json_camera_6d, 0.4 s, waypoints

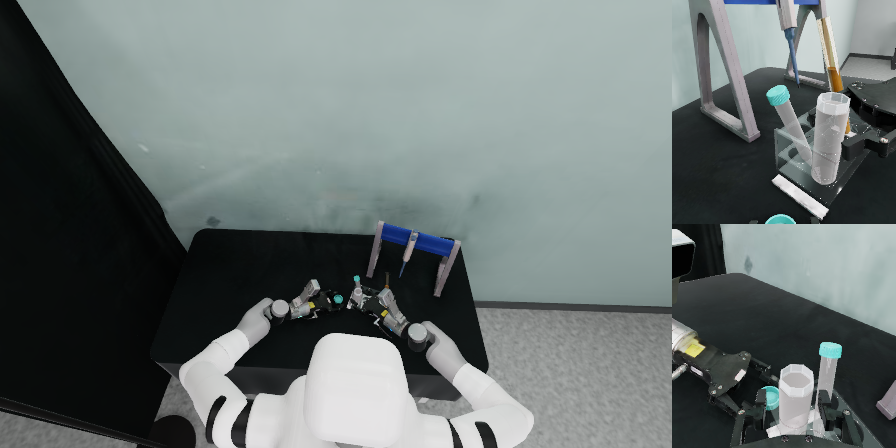R 85 270 1227, -71 -40 58, 69 -55 46, 50. L 3 298 1302, 84 -8 54, 43 70 -56, 50. Camera 1215, 1 -63 -78
{"right": {"position": [0.085, 0.270, 1.227], "rotation": [-0.140, -0.730, -0.669, 0.694, -0.555, 0.459], "gripper": 0.050}, "left": {"position": [0.003, 0.298, 1.302], "rotation": [0.340, -0.705, -0.622, 0.432, 0.705, -0.563], "gripper": 0.050}}

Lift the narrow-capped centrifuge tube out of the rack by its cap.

{"right": {"position": [0.109, 0.277, 1.197], "rotation": [-0.157, -0.753, -0.639, 0.715, -0.533, 0.453], "gripper": 0.044}, "left": {"position": [-0.018, 0.278, 1.255], "rotation": [0.331, -0.703, -0.630, 0.432, 0.706, -0.561], "gripper": 0.051}}
